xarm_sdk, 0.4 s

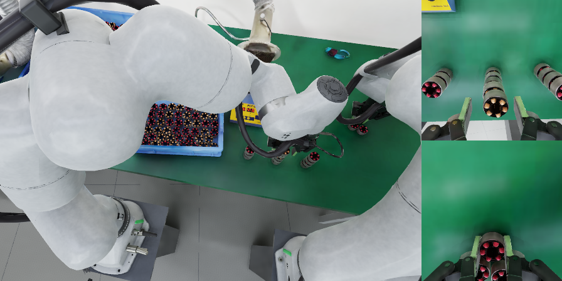R 558 -509 13, 0 0 -100, -7 -100 0, 35. L 320 -190 111, 0 1 -100, 1 -100 -1, 63. Camera -2 -3 831, 40 8 -91, 19 -98 0
right.set_servo_cartesian([558.0, -509.4, 13.3, -180.0, 0.2, -4.2])
right.set_gripper_position(325)
left.set_servo_cartesian([319.6, -190.2, 110.9, -179.7, 0.0, 0.5])
left.set_gripper_position(587)

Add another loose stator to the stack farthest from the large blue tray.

right.set_servo_cartesian([556.8, -508.6, 38.2, -180.0, 0.2, -4.2])
right.set_gripper_position(4)
left.set_servo_cartesian([319.7, -190.6, 135.1, -179.8, 0.4, 0.5])
left.set_gripper_position(583)
